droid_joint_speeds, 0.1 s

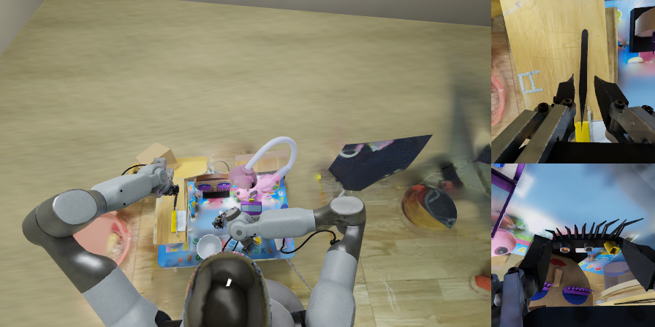R joints 12 62 -69 111 -65 24 -61, 428 61 85, 42 27 -87, -55 84 0, 68. L joints -69 -61 133 -96 -156 28 -17, 523 266 142, 19 -1 -98, -9 -100 -1, 21. Camera 42 -32 1288, 47 -2 -88, -7 -100 -1

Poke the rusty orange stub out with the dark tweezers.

[0.00, 0.00, 0.00, 0.00, 0.00, 0.00, 0.00, 0.46, 0.18, -0.04, -0.01, 0.00, 0.00, -0.20, -0.07, 0.76]
